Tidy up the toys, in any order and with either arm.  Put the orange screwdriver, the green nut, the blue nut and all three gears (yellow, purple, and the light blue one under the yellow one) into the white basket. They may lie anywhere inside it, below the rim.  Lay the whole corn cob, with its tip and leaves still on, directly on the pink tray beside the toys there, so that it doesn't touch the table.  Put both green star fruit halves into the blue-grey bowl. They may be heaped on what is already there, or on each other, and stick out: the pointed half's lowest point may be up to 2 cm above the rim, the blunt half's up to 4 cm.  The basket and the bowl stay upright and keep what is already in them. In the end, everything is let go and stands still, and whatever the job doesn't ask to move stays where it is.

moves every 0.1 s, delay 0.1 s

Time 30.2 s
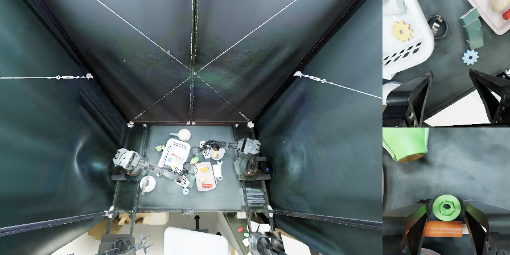C563 R533814343483598495527500404033 L487783284507600504578497438060

R507512501499501496490 L519514469499515502500
R508512500499501496490 L518517471499514502500
R508512500498500496490 L516520475499509501500
R507512500498500496490 L515522479499505500500
R507512500498501496490 L511513486499503498500
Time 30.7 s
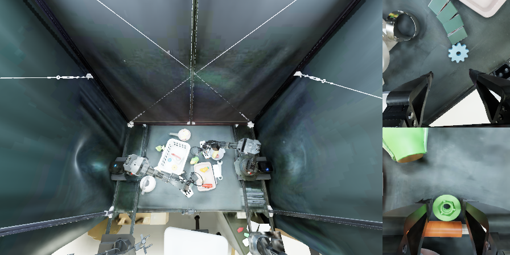C563 R533814343483598495527500404033 L494795271502600503564501423060

R507512500499501496490 L509511491499501498500
R507512500499501496490 L509511493
R507512500499501497490 L508512493
R507512500498500497490 L507506494498500497500
R506512500499500497490 L506504495499500497500
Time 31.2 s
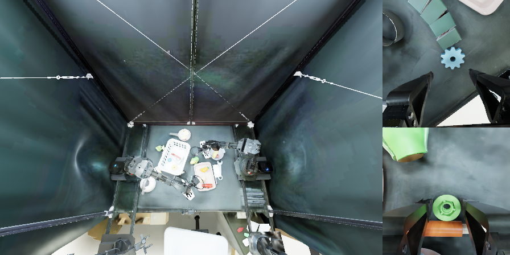C563 R533814343483598495526500404033 L496803268501600503562501422060

R507512500499501496490 L504504497
R507512500499501496490 L502505498
R507512500498500496490 L502503499
R507512499498500496490 L502502499
R507512499498501496490 L502502499
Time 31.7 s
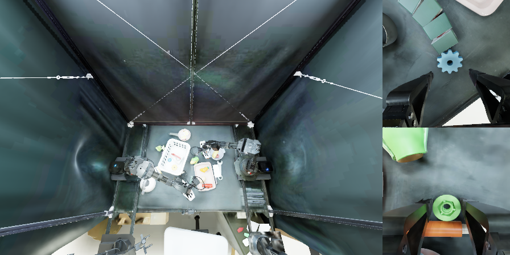C563 R533814343483598495526500404033 L497807267503600502563500422060

R507512500499501496490 L502502499
R507512500499500496490 L502501499
R507512500498500497490 L502499499
R507512499498500497490 L501497499
R507512500498501496490 L501496499
